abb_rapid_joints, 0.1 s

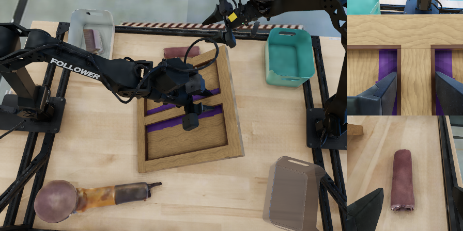R joints -52 120 76 -9 -46 -43, 309 -65 95, -10 83 -56, 99 12 0, 66. L joints 1 104 68 4 -6 -4, 13 -64 167, 10 -84 -53, -99 -12 0, 36. Camera -276 25 795, 36 1 -93, 6 -100 1
T_ROB_R: MoveAbsJ [-52.3,119.7,76.4,-9.4,-45.6,-43.1], vmax, fine, tool0;
T_ROB_R: g_MoveTo 65.8;
T_ROB_L: MoveAbsJ [0.6,103.9,67.8,4.4,-5.6,-4.1], vmax, fine, tool0;
T_ROB_L: g_MoveTo 36.0;

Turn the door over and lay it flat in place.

T_ROB_R: MoveAbsJ [-52.7,119.9,76.0,-10.5,-44.8,-43.8], vmax, fine, tool0;
T_ROB_R: g_MoveTo 66.2;
T_ROB_L: MoveAbsJ [1.5,115.3,81.9,-9.9,-4.2,-4.2], vmax, fine, tool0;
T_ROB_L: g_MoveTo 0.0;
